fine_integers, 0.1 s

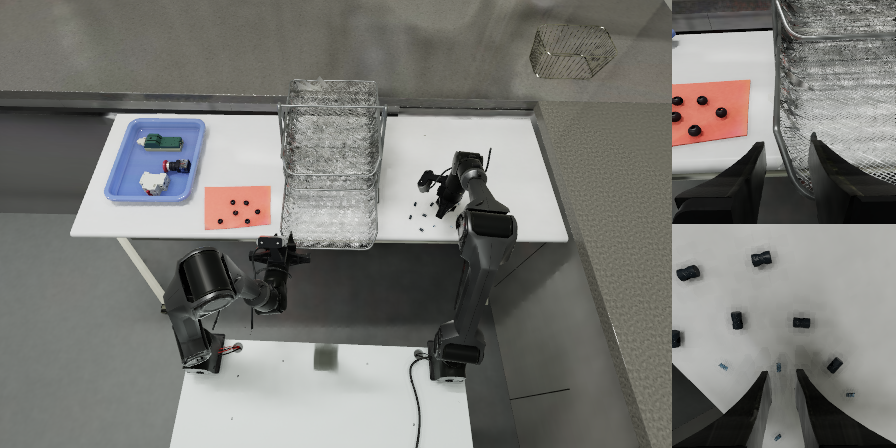R 418 -334 33, 1 0 -100, 87 -50 0, 17. L 286 124 71, 93 -1 -37, -1 -100 0, 34. Camera -161 -27 978, 48 1 -88, 3 -100 0
41766,-33442,3333,-27206,-15692,-134,1701,28585,12382,7100,26027,-151,17566,3398

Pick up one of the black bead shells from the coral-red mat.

41755,-33636,3407,-27230,-15746,-122,1600,28048,12796,8503,26269,-95,17366,3538
